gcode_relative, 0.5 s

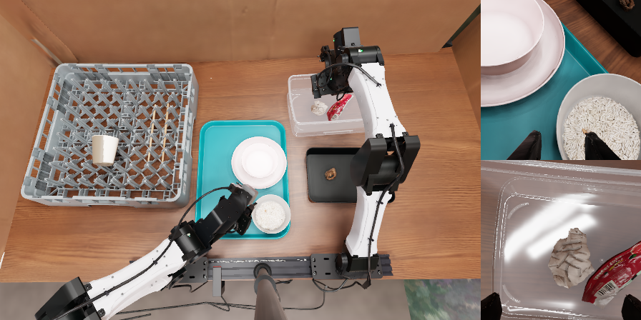R 523 -229 153, 31 5 -95, 15 -99 0, 68. L 179 21 112, 49 -58 -65, -66 -74 17, 27. Camera 38 30 914, 32 2 -95, -3 -100 -3

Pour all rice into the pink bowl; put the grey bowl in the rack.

T1 G91 G1 X-7.4 Y-2.2 Z1.3 A1.5 B0.2 C0.1 S68.3
T2 G91 G1 X7.0 Y-10.0 Z-21.4 A-0.4 B-0.1 C-0.2 S28.4
